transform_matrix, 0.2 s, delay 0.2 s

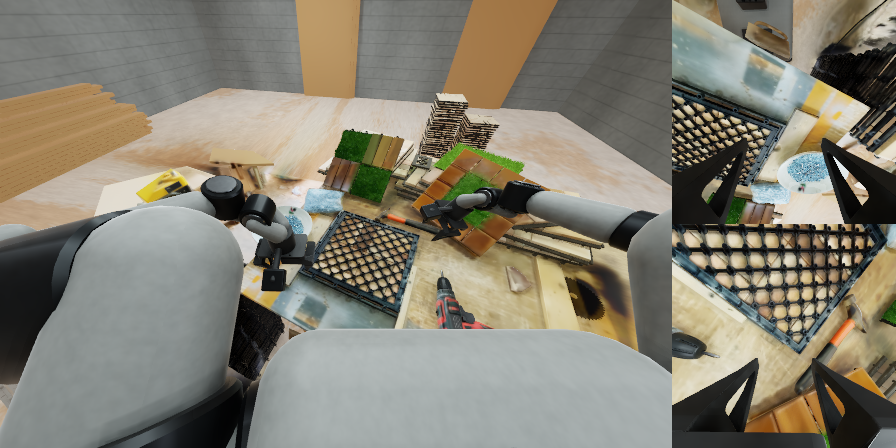R 503 -248 114, 12 34 -93, 96 21 20, 65. L 346 179 148, 0 0 -100, 2 100 0, 89. Base. Camera 68 62 597, 69 0 -72, 0 -100 0
right matrix: -0.264 0.957 0.120 0.503 0.917 0.211 0.337 -0.248 0.297 0.200 -0.934 0.114; gripper: 0.065
left matrix: -1.000 0.018 0.001 0.346 0.018 1.000 -0.003 0.179 -0.001 -0.003 -1.000 0.148; gripper: 0.089
base: 0.000 0.000 0.000

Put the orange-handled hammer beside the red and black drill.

right matrix: -0.143 0.978 0.150 0.525 0.930 0.081 0.357 -0.246 0.337 0.191 -0.922 0.111
